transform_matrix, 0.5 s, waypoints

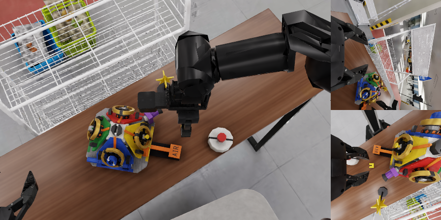R 407 -167 106, 1 0 -100, 87 -49 1, 46. L 483 290 239, 77 -47 -43, -52 -85 0, 76. Camera 152 51 1089, 31 -18 -93, -51 -86 0
right matrix: 0.491 0.871 0.011 0.407 0.871 -0.491 0.004 -0.167 0.009 0.008 -1.000 0.106; gripper: 0.046
left matrix: 0.364 -0.520 0.773 0.483 -0.224 -0.854 -0.469 0.290 0.904 -0.002 -0.427 0.239; gripper: 0.076

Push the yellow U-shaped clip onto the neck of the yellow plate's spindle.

right matrix: 0.491 0.871 0.007 0.408 0.871 -0.491 -0.009 -0.168 -0.004 0.011 -1.000 0.096; gripper: 0.045
left matrix: 0.364 -0.520 0.773 0.483 -0.225 -0.854 -0.469 0.290 0.904 -0.003 -0.428 0.239
